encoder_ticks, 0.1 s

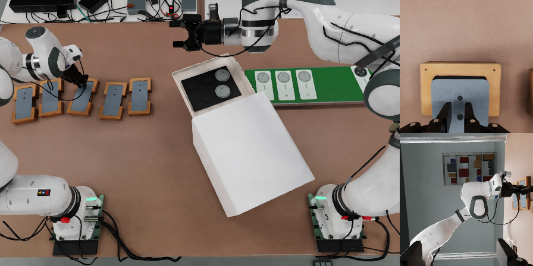R joints 10 31 35 -94 100 132 -41, 525 111 402, -2 100 0, 0 0 -100, 89. L joints -1 22 6 -127 -3 150 14, 549 590 53, 1 1 -100, -12 -99 -1, 19. Camera -76 3 1047, 35 2 -94, -1 -100 -2
2167,2402,2441,974,3181,3550,1580,89,2039,2298,2116,602,2019,3750,2212,19

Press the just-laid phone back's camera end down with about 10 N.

2167,2402,2441,974,3181,3550,1580,89,2040,2314,2112,621,2015,3743,2211,9
